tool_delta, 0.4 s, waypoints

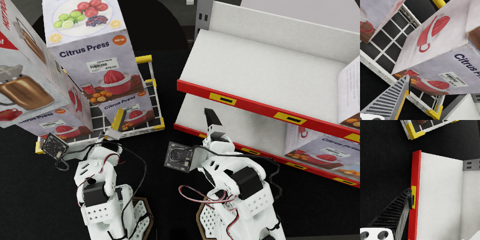R 43 388 138, -31 75 59, 21 -55 81, 68. L -154 409 164, -19 51 84, 62 -60 51, 69. Camera 563, 0 91 42, 100 0 0

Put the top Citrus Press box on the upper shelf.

R563546472489516457489 L558530468475527453490
